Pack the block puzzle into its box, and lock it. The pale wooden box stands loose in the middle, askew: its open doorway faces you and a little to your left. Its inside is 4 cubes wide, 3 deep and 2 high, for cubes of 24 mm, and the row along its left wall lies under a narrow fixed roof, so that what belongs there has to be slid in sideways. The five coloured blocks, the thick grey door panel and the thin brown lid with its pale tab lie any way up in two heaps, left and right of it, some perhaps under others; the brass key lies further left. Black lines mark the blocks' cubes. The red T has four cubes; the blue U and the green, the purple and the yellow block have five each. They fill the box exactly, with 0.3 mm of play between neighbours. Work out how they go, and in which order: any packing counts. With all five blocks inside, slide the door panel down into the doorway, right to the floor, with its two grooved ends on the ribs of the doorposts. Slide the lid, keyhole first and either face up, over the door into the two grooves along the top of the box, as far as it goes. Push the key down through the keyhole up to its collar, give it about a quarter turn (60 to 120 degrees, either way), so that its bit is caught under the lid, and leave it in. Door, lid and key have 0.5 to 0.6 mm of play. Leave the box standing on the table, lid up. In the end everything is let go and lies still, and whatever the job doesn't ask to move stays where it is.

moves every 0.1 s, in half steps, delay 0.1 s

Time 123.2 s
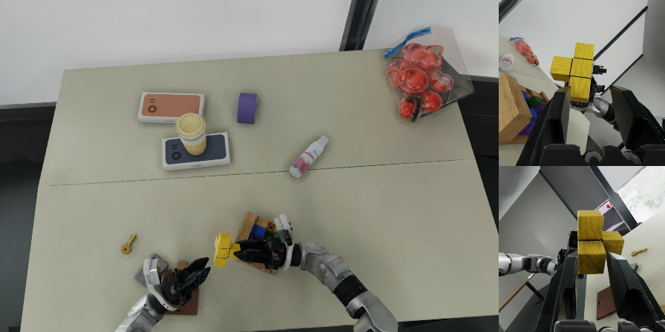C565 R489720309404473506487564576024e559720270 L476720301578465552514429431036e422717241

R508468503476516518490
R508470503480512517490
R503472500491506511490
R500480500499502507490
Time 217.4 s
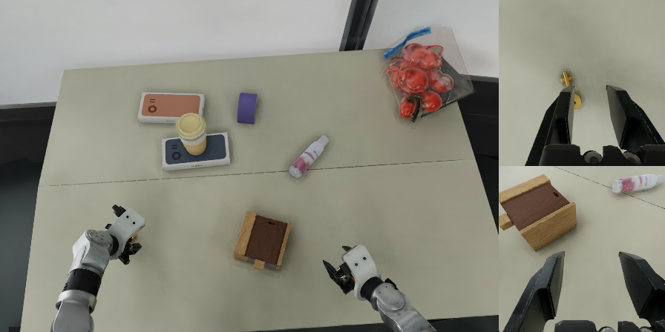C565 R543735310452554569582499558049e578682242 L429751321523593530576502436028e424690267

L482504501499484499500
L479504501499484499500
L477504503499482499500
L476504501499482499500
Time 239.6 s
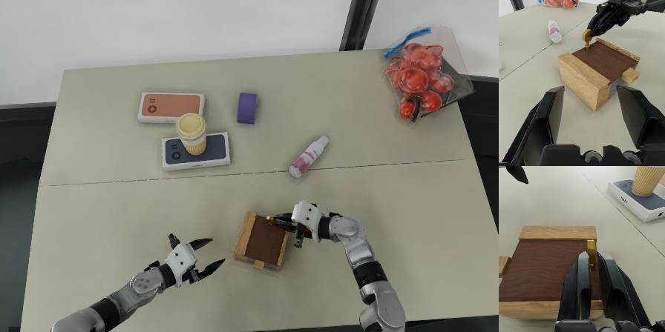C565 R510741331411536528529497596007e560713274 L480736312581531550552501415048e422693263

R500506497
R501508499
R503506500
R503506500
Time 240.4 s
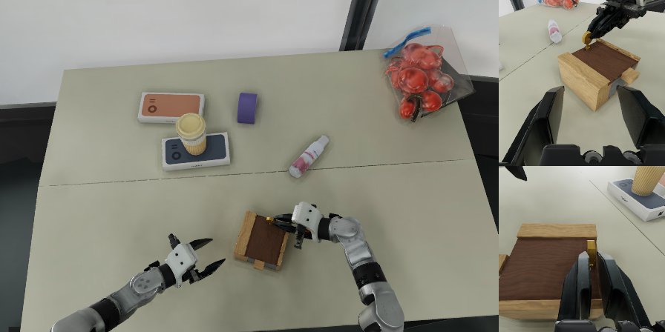C565 R511741331411536528529497596007e561713273 L480736312581531550552501415048e422693263

R503504500
R503504500
R503504500
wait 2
R500502500500514500494
R500502500500528500494
R499500499499538501494
R499500499496540501494
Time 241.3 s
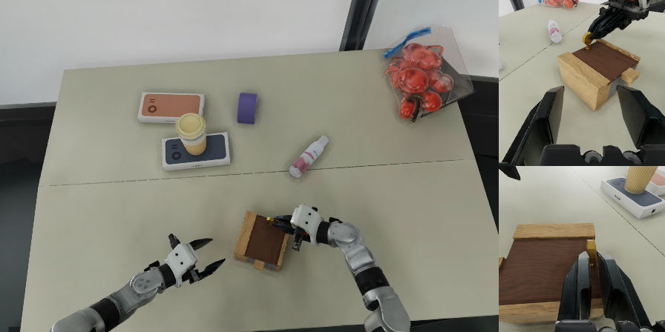C565 R511742331417536542543496590007e564714269 L480736312581531550552501415048e422693263

R499500499497540503494
R499500499497540503494
R497500500497540503494
R497500500497540503494
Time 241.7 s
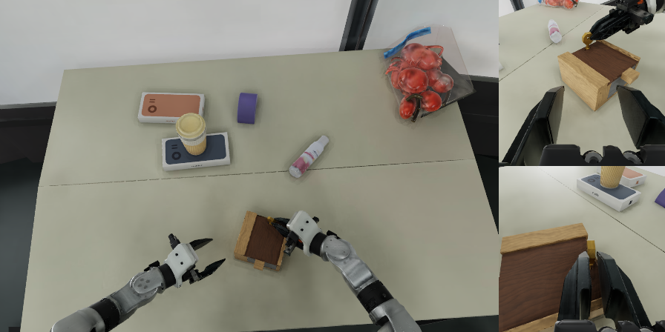C565 R510742331429536560564496577007e567715265 L480736312581531550552501415048e422693263

R499500499497542503494
R499500499499542501494
R499500499499540501494
R499500499499540501494
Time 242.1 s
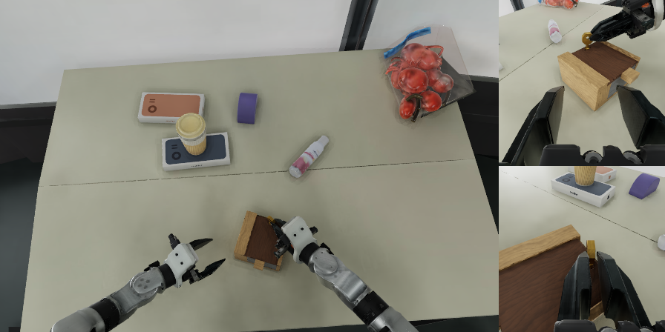C565 R510742331443536574578496562007e567718262 L480736312581531550552501415048e422693263

R500500500497540503494
R501500499497542503494
R501500499499542501494
R501500499499542501494
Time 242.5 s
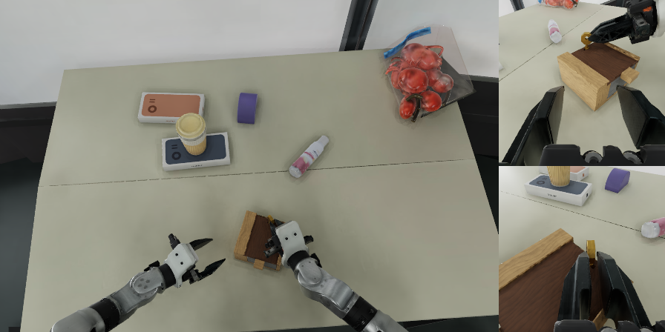C565 R510742332463536586591497541007e563722262 L480736312581531550552501415048e422693263

R501500499499540501494
R501500499500540503494e453538498
R500500497500540503494e451536498
R501500499500540500494
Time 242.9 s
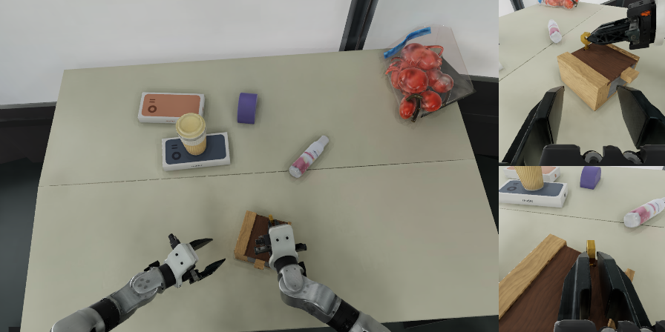C565 R510742332485536592599498517007e556728263 L480736312581531550552501415048e422693263

R501500499500538500494
R500500497500538500494
R500500497500526500494
R501500499501512499494
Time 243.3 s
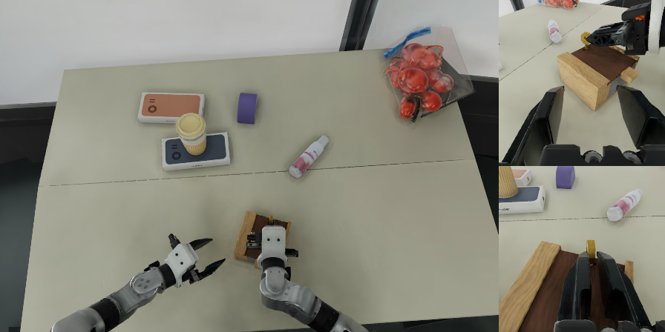C565 R510742332505536593600498496007e549731264 L480736312581531550552501415048e422693263

hold
hold
hold
hold
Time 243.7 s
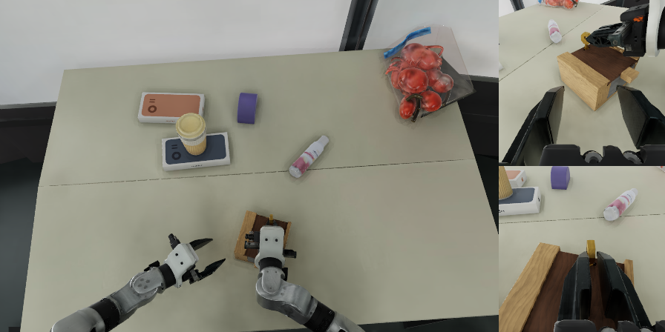C565 R510742332506536593600497495008e547732264 L480736312581531550552501415048e422693263

R500500497501502501514
R500500497501502501507
R497498497
R493492499
R493492499
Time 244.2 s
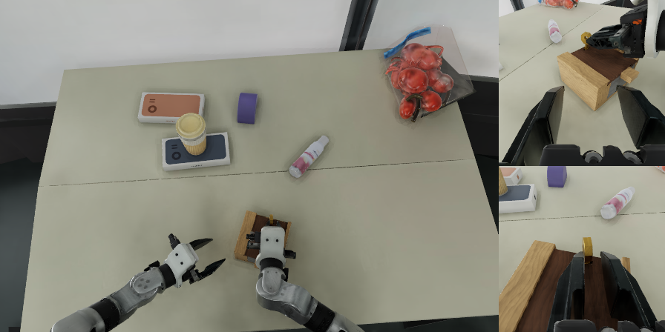C565 R511742332507536593600496494014e547732264 L480736312581531550552501415048e422693263

R496494499
R497496500
hold
hold
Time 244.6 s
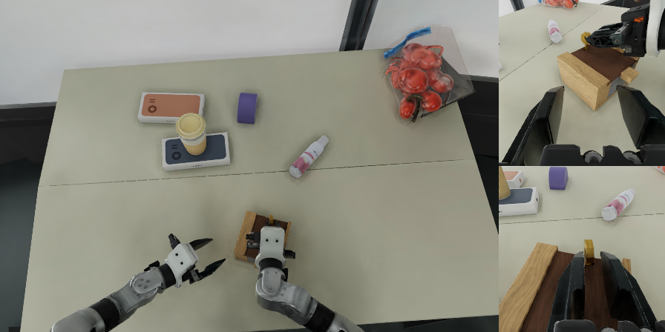C565 R510742332506536593600498494014e548732263 L480736312581531550552501415048e422693263

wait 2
R499488482
R497476466
R505466445497492500500
R517464435493486499500
R516474451493486499500
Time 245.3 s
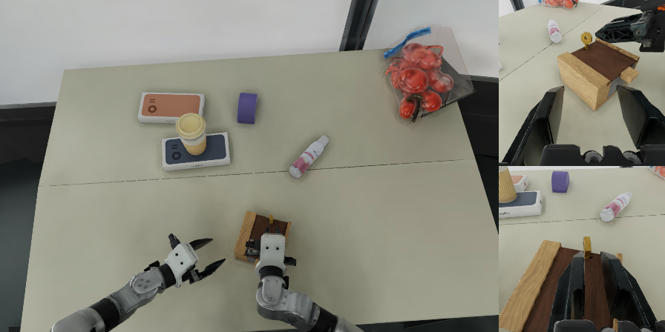C565 R512736324504536593600497497014e551732261 L480736312581531550552501415048e422693263

R528484466492478500536e548490469
R548500475490470499536e577472455
R565500475489462497523
R560492478489458500505
